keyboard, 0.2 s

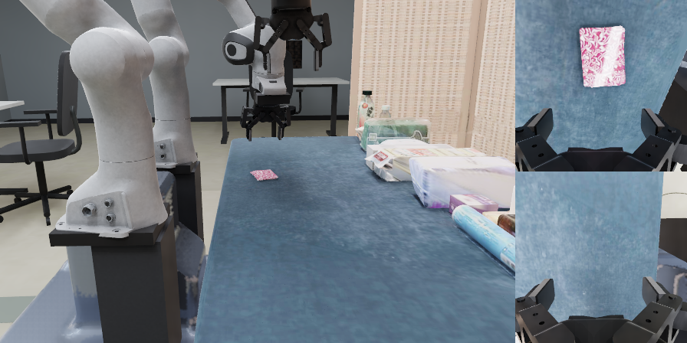R 67 36 843, 4 100 -1, -100 4 -1, 85. L 19 254 1244, -5 98 20, -98 -1 -21, 85. Camera 366, 0 28 96, 100 1 0

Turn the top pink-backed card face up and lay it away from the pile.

L> f11 s2 i1 q1
